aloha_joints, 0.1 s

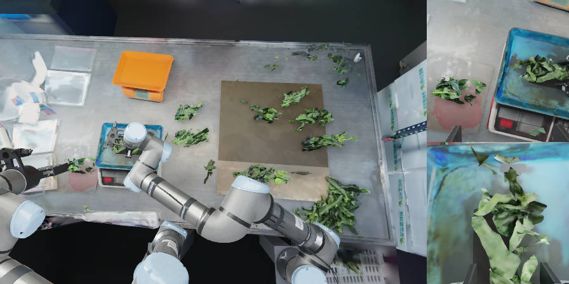R joints -30 -149 -42 -53 102 -23, 542 480 119, 3 47 -88, 100 -8 0, 63. L joints -27 -78 -98 -81 73 51, 399 622 386, 37 6 -93, 17 -98 0, 87. Camera 298 6 1137, 25 6 -97, 1 -100 -5
[-0.468, -1.364, -1.706, -1.407, 1.268, 0.888, 1.00, -0.526, -2.596, -0.740, -0.932, 1.777, -0.400, 0.72]

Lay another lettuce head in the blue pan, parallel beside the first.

[-0.468, -1.364, -1.706, -1.407, 1.268, 0.888, 1.00, -0.526, -2.589, -0.726, -0.953, 1.777, -0.400, 0.73]
